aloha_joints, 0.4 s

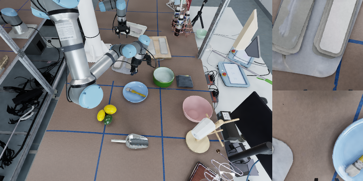R joints 42 -76 113 -105 128 37, 360 -343 120, -28 -6 -96, 20 -98 0, 31. L joints -15 -122 -116 -77 -101 1, 242 103 118, -3 -1 -100, -99 -17 3, 68. Camera 431 -1119 1007, -3 56 -83, 100 5 0
[-0.265, -2.123, -2.032, -1.352, -1.764, 0.011, 0.78, 0.739, -1.322, 1.974, -1.837, 2.234, 0.645, 0.35]

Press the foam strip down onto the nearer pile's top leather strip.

[-0.364, -1.687, -2.233, -1.574, -1.820, -0.457, 0.78, 0.411, -1.159, 2.084, -1.880, 1.874, 0.335, 0.34]
